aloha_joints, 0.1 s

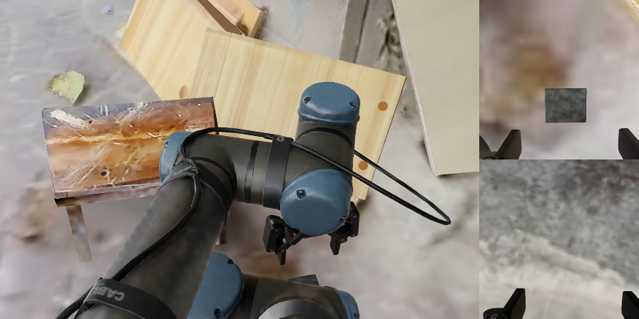R joints -74 -55 -111 -78 82 14, 380 -374 417, 48 -3 -88, -1 -100 2, 88. L joints -43 -44 -150 -78 90 -24, 214 337 99, 0 -1 -100, 95 -32 1, 87. Camera -127 -19 770, 37 63 -68, 86 -51 0
[-0.747, -0.765, -2.613, -1.370, 1.564, -0.424, 1.00, -1.288, -0.962, -1.936, -1.358, 1.433, 0.250, 1.00]

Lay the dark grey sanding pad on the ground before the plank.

[-0.747, -0.736, -2.527, -1.481, 1.566, -0.424, 1.00, -1.288, -0.962, -1.936, -1.358, 1.433, 0.250, 1.00]
